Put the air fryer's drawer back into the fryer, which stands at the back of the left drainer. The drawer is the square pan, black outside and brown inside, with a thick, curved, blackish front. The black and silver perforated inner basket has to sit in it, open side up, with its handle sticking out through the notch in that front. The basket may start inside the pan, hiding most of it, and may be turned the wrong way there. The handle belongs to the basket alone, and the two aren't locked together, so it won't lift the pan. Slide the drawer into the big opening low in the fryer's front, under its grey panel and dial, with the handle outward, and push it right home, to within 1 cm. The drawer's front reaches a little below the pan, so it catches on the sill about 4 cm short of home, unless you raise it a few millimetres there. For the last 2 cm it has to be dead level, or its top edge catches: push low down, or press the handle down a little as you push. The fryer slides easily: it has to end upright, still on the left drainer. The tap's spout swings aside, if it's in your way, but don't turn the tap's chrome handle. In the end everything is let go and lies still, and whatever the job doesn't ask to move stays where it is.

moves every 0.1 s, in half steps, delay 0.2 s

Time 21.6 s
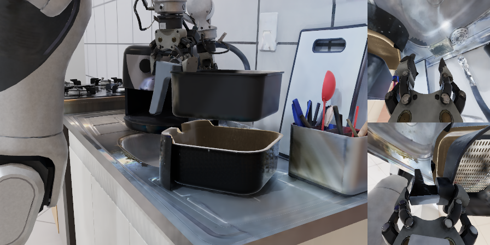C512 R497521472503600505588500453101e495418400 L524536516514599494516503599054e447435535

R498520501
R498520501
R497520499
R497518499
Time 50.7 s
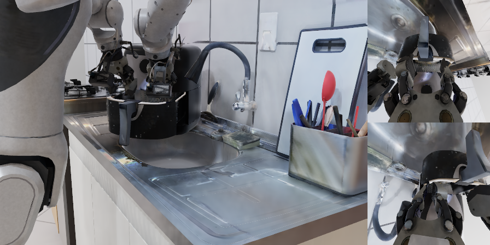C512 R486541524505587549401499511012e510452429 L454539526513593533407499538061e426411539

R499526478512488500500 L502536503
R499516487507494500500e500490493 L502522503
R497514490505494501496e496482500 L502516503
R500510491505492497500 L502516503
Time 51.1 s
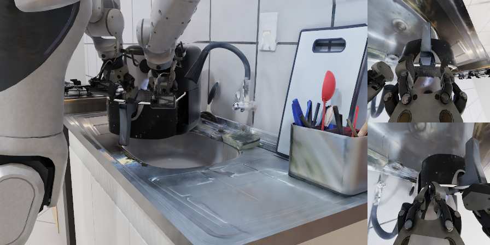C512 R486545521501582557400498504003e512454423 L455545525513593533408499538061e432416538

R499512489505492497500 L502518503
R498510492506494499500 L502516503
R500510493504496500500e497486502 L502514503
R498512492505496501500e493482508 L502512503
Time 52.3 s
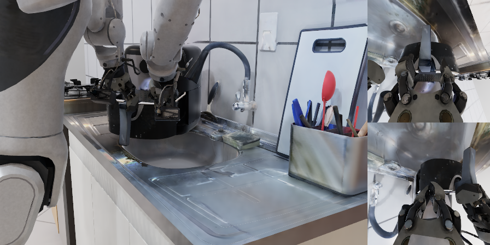C512 R486549518497577564400499495000e511450423 L455551527513593533408499538061e436420538

L500500500500502500460
L500500500500502500460
L500500500500500500460
L496500500501500502470
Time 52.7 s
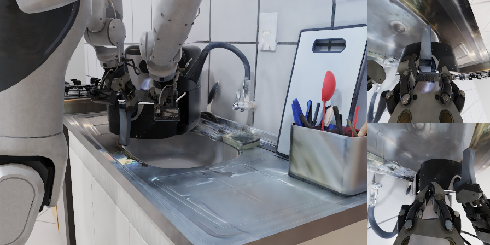C512 R486549518496577563400499495000e511450423 L455551526514593533408500539041e436420538

L496500500501500502471
L496500500501500502471
hold
hold
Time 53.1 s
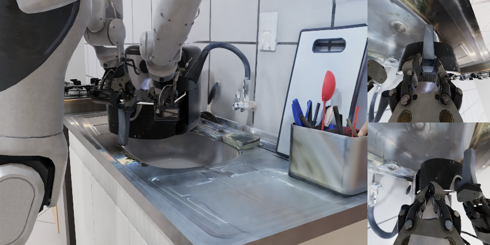C512 R486549518496577563400499495000e511450423 L456551526514593533408499539031e436420538

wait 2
R496508498503498501500 L499494503
R495516496504498500500 L503486505
R492526491504498500500 L505480509
R492528491505498501500e496500516 L509478511
R492528491505496501500e493496520 L512482514
R492526491504494500500 L514484517
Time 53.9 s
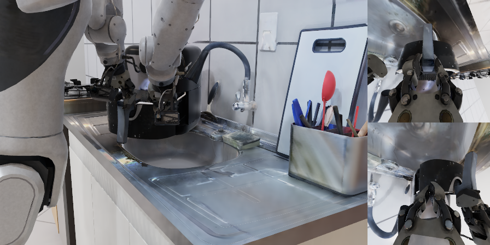C512 R485551518495574567400500493000e512452423 L455549527512594533408498539031e434418538

R493524492504496500500 L516486521
R491526492504498500500e495506519 L517486522
R484540504507498500500e491516537 L519490526
R478552517507494500500 L522494531
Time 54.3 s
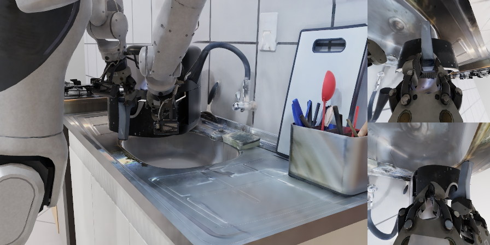C512 R484556517493571570400500491000e511453427 L456546529511594533408498539031e431416540

R472560523508494502500 L523496535
R470560524510494501500 L522496543504498495490
R467560523510494501500e481550555 L522496543504498495490
R467560523508496502500e474546559 L520496539
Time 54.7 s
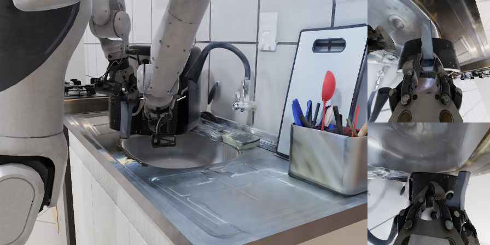C512 R480565521491566575401500487000e510460434 L457546532512594531408498540030e429416542

R468556530505494501500 L516496532
R471552535505496501500 L516494528505498497490e495504515
R474546540505498501500 L514494524505498497490e494504513
R472544536504498502500e464540546 L515496522504498495490
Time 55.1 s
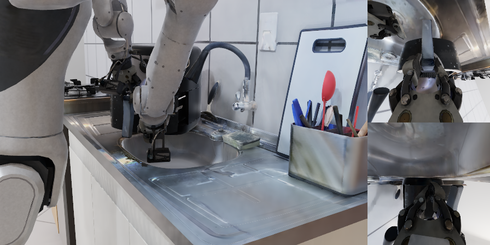C512 R475575528488561578401500485000e506469443 L459546535512594531408498539030e428416544

R480526525e470520540 L512496516
R485522522502496499500 L513496518
R492520526 L513496518
R492518523 L513496518
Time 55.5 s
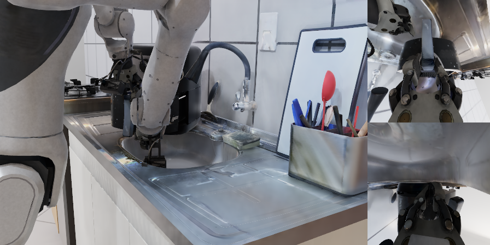C512 R472581534487559580401500484000e501476450 L459546537512594531408498539030e428416545

R496508521 L513496518
R501502518 L514496520
R503498517 L514496520
R500500509 L514496520505500497490
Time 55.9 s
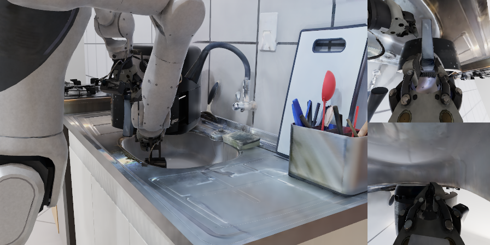C512 R472584539486558580401500483000e498479452 L459546537512594531408499539030e427416545

R499500510 L514496520505500497490
R500500512 L514496520504500495490
R501498513 L514496520504500495490
R501498513 L513496518
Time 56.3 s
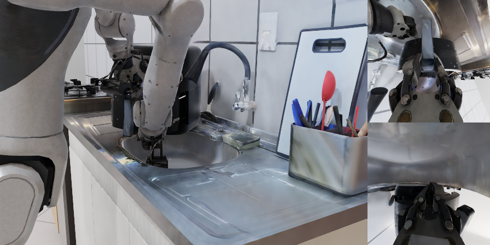C512 R473584541486559580401500483000e498480453 L459546537511594531408498539030e427416546

R500496512 L512496516
R499496510 L512496516
R499496505 L512496514
R498496504 L512496514
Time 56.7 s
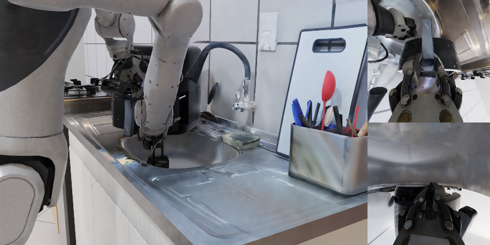C512 R473584542486559580401500483000e497480453 L459546538512594532408498539030e427416546

R498496504 L512496514
R498496504 L512496514
R498496504 L512496514
R498496504 L512496514
R499498503 L512496514
L511496515
L511496515
L511496512
L511496512
L511496512
R501490502 L511494512
R502480503 L511492512
R504472507 L513490511
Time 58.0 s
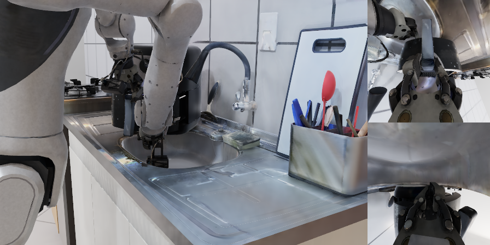C512 R473584543486559580401500483000e497480453 L460546538512594532408498539030e427416546

R505470509 L514490508
R505468513 L512490505
R506464515 L513490502
R509474520 L514492508
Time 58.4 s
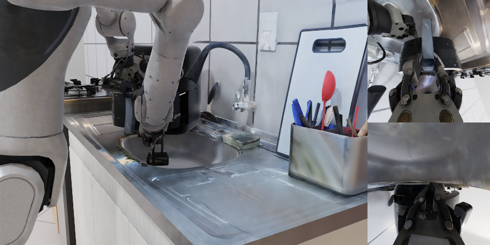C512 R473581542486560579401499483000e498477453 L460544540512594533408498538030e426415546

R512480525 L516496512
R513482532506500499500 L516498516
R512484532506500499500 L515498514
R509484532 L513498515
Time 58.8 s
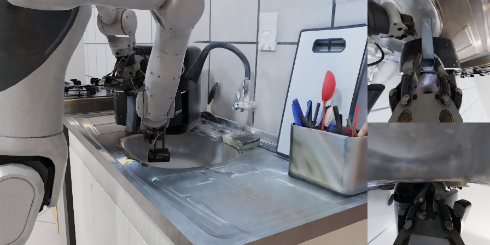C512 R474579544486560578402499483000e498475453 L461543542512593534408498538030e425415546

R509486532 L513498515
R509486532 L513498515
R509486532 L513498515
R509486532 L513498515
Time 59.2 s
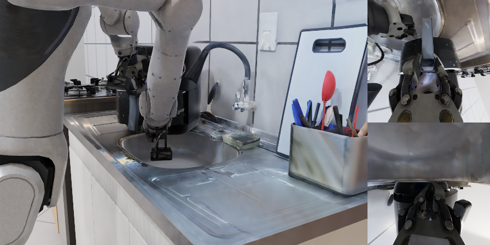C512 R476579547485560579402499482000e497476454 L462543545512593534408498538030e424415548

R512484532 L513498515
R512488530 L513500515
R510490526506502499500e499514498 L513500515
R513488523506502499500e501510497 L513500511
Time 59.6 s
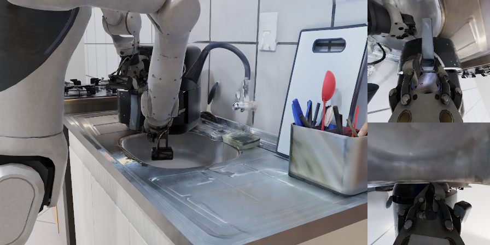C512 R476580550484560578402499481000e496478455 L463543547512594533408498538030e423415549

R512490521506504499500 L513500511
R514492520506504499500 L514500513
R513492518503504498500 L511498512
R512494516 L511498512
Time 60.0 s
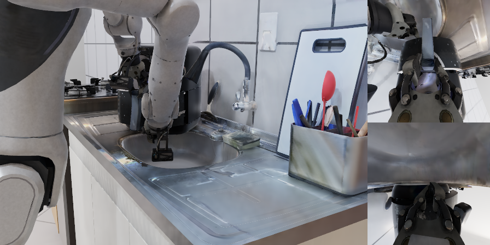C512 R476581551484560579402499481000e495480455 L464544549512594533408498538030e423416550

R512498516 L512500514
R510498513 L512500514
R509496511 L510500510
R508494509 L510498510
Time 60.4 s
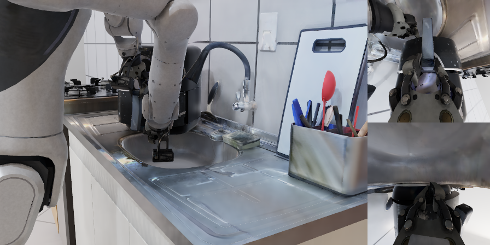C512 R476582552485559579402499482000e495482455 L464544549512594532408499538030e423416550

R508494507 L510498510
R508494507 L510498510
R508494507 L510498510
R508494507 L510498510
R508494507 L510498510
R508494507 L510498510
R507494505 L510498510
R507494505 L510498510
R508494507 L510498510
R506494506 L510498510
R506494506 L510498510
R504488502 L508496509
R500482500 L504496507
R496478498 L503494505
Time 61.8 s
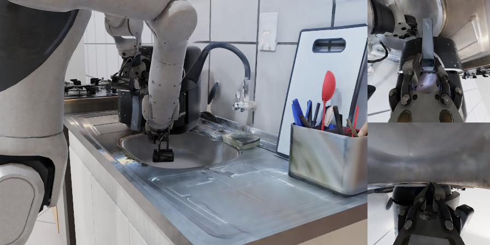C512 R477582553486559579402499482000e495482456 L464544549512594532408499538030e423416551

R497476499 L500494504
R500480504 L505496509
R503486510 L509498511
R506490510 L510498513
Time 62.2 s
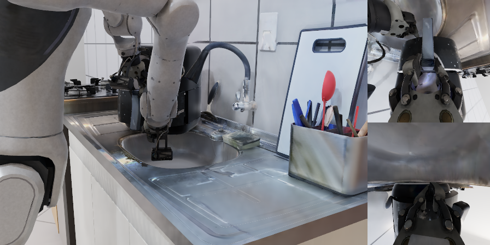C512 R475580551486560579402500482000e495480455 L464544550512593533408499538030e422416551

R506492510 L511498515
R505496509 L512498516
R503496510 L512498516
L508500509
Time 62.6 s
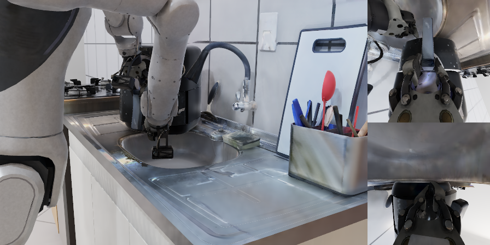C512 R476579553486559580402500483000e495479455 L465544552513593533408499538030e422416551

R498508501 L507500505
R499516498 L507502505
R499518498 L507504505
R501520497 L506504503
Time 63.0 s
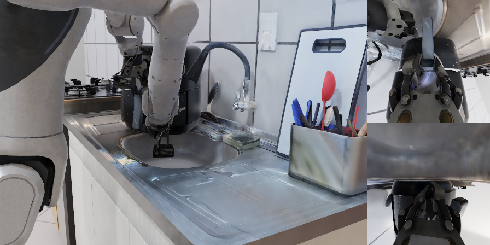C512 R477578554486558580401500483000e495480456 L465544554512593533408499538030e422416552

R501516497 L505502501
R500512496 L505502501
R499510494 L504500500
R500510493 L504500500
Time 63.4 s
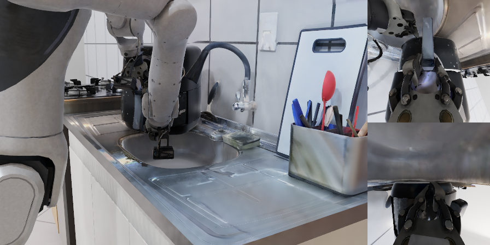C512 R477579555486557581401500483000e494482456 L465544554513593534408499538030e422417552

R500510493 L504500500
R499510494
R499510494
R500510493
R500510493
R499510494
R499508494
R499506494
R499506494
R499506494
R498504497
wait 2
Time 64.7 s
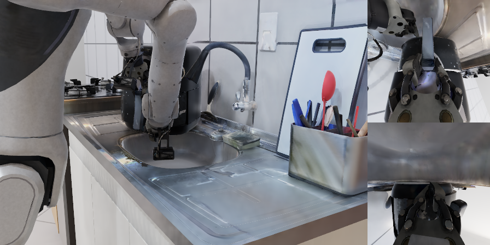C512 R477580555486558580401500483000e494482456 L466544554513593533408499539030e422417552

hold
R497502486
R492502474
R491486475
R492470482
R496466498
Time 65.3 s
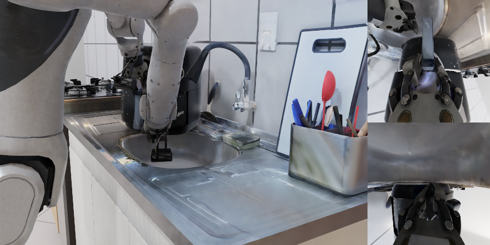C512 R475581551486559580401500483000e495481455 L466544554513593533408499539030e422417552

R500472507
R507484517
R509492520
R505496518
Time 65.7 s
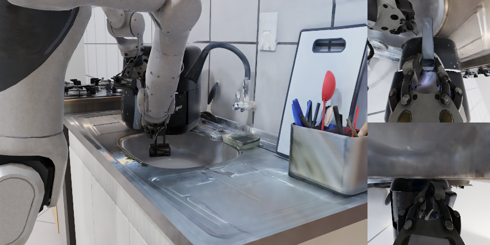C512 R474576551486559580401500483000e497477455 L466544554513593533408499539030e422417552

R498498513 L501500502
R499498510 L502500503
R501496511 L503500505
R500496512 L502500508
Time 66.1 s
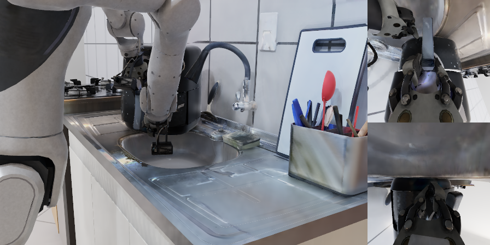C512 R476575553487559580401500483000e496477455 L466544554513593533408499539030e422417552

R500498512 L502502508
R500498512 L500502509
R500498512 L501502511
R501496513 L500502512
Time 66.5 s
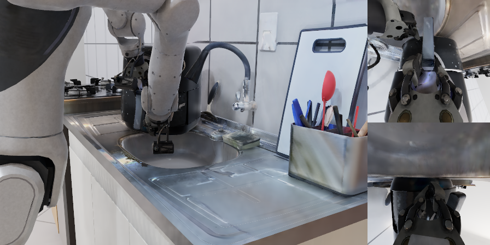C512 R477575554486559580401500483000e495477456 L467544555513593533408500539030e422417553

R504492516 L501502513
R505490518 L501502513
R505490518e501508497 L501502513
R506488515e502508496 L501502513
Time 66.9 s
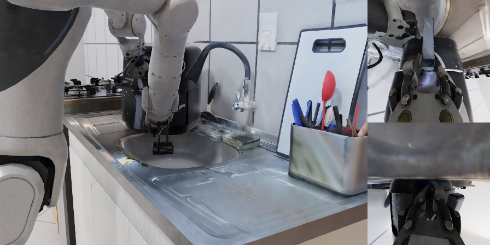C512 R476576555485560579402499482000e495478456 L467545555513594532408500539030e422417553

R506486515507504500500 L500502512
R508484514506504499500 L500500512
R508484514 L500500512
R508484514 L500500512
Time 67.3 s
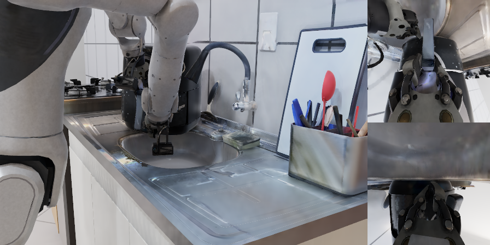C512 R476577555485560579402500482000e495479456 L467545555513594532408500539030e422418553

R508484514 L500500512
R508484514 L500500512
R508484514 L500500512
R508484514 L500500512
R508484514 L500500512
R508484514 L500500512
R508484514 L500500512
R508484514 L500500512503500501523
R508484514 L500500512503500501523
R508484514 L499500510503500501520
R508486514 L491504505501498502505
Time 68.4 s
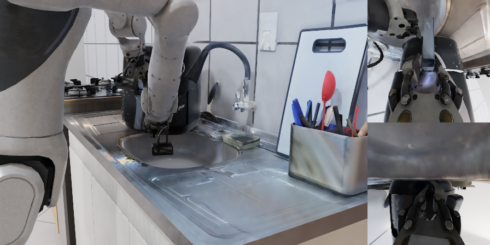C512 R476577555486560579402500483000e495479456 L468545556514594532408500540040e422418553

R508486514 L492502502
R508486514 L494502501
R508486514
R508486514
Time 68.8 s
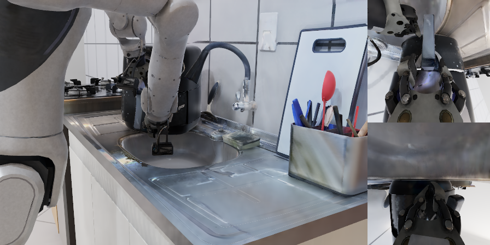C512 R476577555486559579402500483000e495479456 L467545557514593533408500539052e422417553

R508486514
R508486514
R508486514
R508486514
R508486514
R508486514
R508486514
R508486514
R508486514
R508486514
R508486514
R508486514
R506486510 L498474488
R504486507 L493448476
R505488504 L494432469499502498500
R504490502 L489432469498504497500
R502494499 L464460486501510497488e439474507
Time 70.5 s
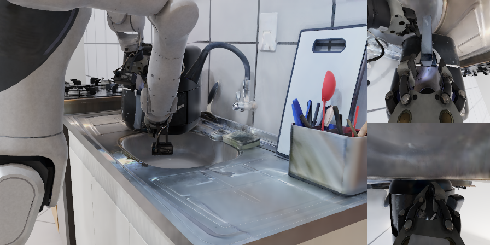C512 R476576555486559580401500483000e495479456 L465539554512593533408498539052e418414552

R501496497 L441486501503516498488
R499496498 L438502505503514501492
R501496497 L458526508502512499485
R501498497 L469550515503514498486
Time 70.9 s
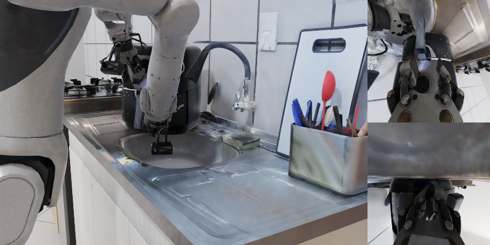C512 R476576555487558580401500483000e496479455 L457532552516593533411499546042e408409553

R501498497 L466558513503512501491
R501498497 L472564511501510502487
R500498496 L484570512502510499488
R500498496 L485572513503508501492e543562535
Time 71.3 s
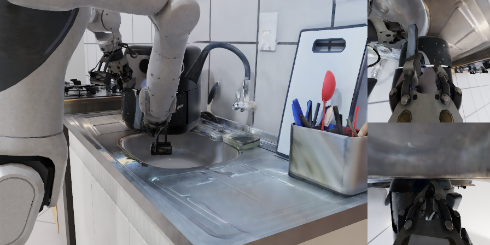C512 R475576554487558580401500484000e496479455 L452541555521592534416499555026e409413557

R501498495 L486574512503508501491e542568533
R502500496 L491576512500506500492
R502500496 L492570509501504502500
R501498497 L494570510
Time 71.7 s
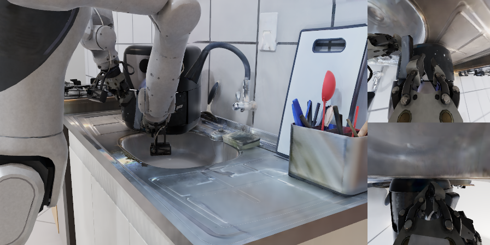C512 R475576553487558580401500483000e496478454 L450555557525591534420499560010e417425563

R501496497 L500570507
R503494498 L500560507
R504492500 L503546510500500500494e511546515
R504492502 L506538510500500500494e505538513
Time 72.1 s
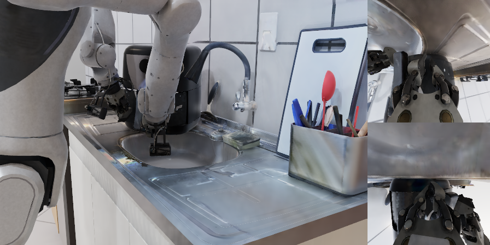C512 R475576552487558580401500483000e497478454 L449568559524591534421498561007e424436566

R502492503 L506530510
R504494507 L507516508
R506496510 L507506508
R505496513 L507502508
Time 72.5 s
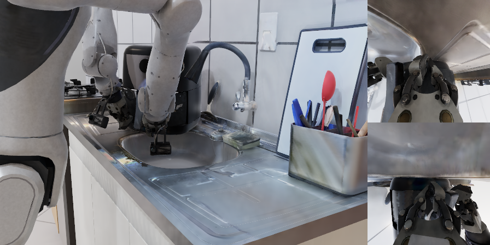C512 R475575552487558580401501483000e497477454 L449575561524591534421498561000e426443568

R501498513 L505500509
R499498510 L505500509
R500498509 L508498509
R498498508 L508498509
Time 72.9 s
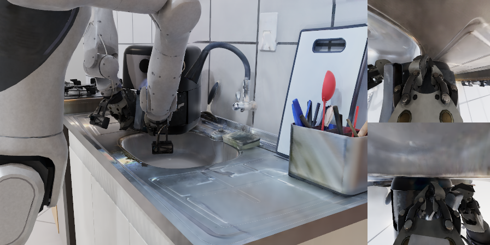C512 R476575554487558580401501484000e496478455 L450575563524591534421498561000e426443568

R498498508 L508498509
R498498508 L507498512
R500498509 L510498513
R499498510 L511498515
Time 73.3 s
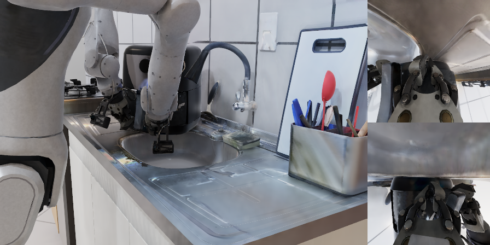C512 R477575555487558580401501484000e496478455 L450575563523591533421498561000e426443568

R500496512 L513496518
R502494512 L514496520
R502494512 L514494520
R504494511 L514494517
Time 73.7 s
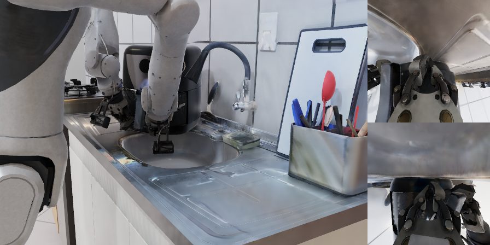C512 R477576555487559580401500483000e496479455 L450576564523592533421498561000e426443568

R503492510 L513494515
R503492510 L514496513
R503492510 L514496513
R503492510 L514496513
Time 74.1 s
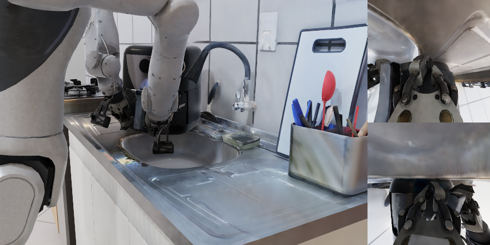C512 R476576556486559580401500483000e496479455 L450576564523592533421498561000e425443568

R503492510 L514494513
R503492510 L514494513
R503492510 L514496513
R503492510 L514496513
R505492509 L514494513
R505490509 L514494513
R503490510 L514496513
R503492510 L514496513
R505492497 L513494511
R506494487 L513494511
R518494483 L513496511
R529496486 L512496509
R539494492 L512496509
R536496495 L511494507
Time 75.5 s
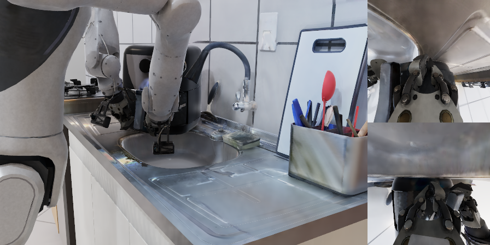C512 R478575554487558580401500483000e497478454 L450576564523592533421498561000e425443568

R531496498 L511494507
R524496505 L511496507
R518496511 L510496506
R512498509 L510496506
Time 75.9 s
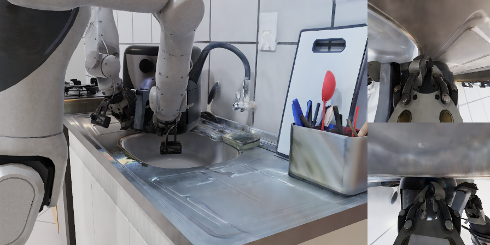C512 R483575553487558580401500483000e498477453 L450576564523592533421498561000e425443568

R502500508 L510496506
R500500507e492498509 L510496506
R500500507e492498509 L510496506
R500498509 L510496506
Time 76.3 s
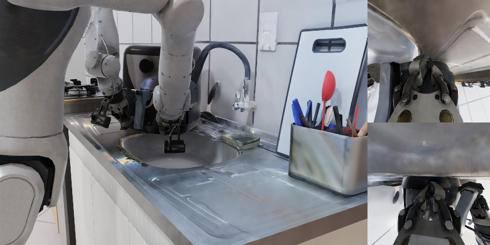C512 R486574554487558580401500484000e498478453 L450576565523591533421498561000e425443568

R503496510 L511496507
R504496511 L511496507
R504494516 L511496507
R505492518 L511496507
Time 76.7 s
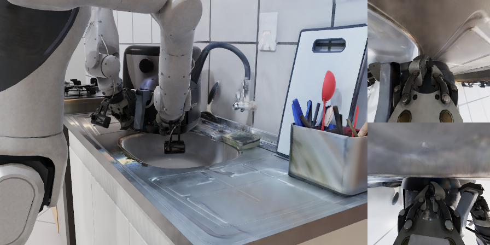C512 R486575554487559580401500483000e497478454 L450576565523591533421498561000e425443568

R500500500500500500500 L500500500500500500500
R500500500
hold
R505496504
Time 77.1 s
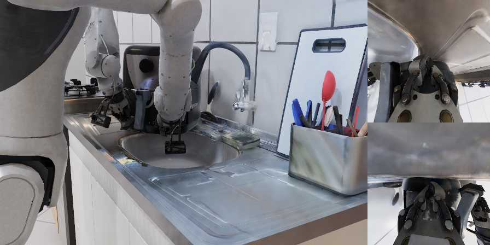C512 R486576555487559580401500483000e497478454 L450576565523591533421498561000e425443568

hold
hold
R493494483 L497494486
R483492466503500501500 L493490472501500497500
R486484451501500502514 L486482460499502498514
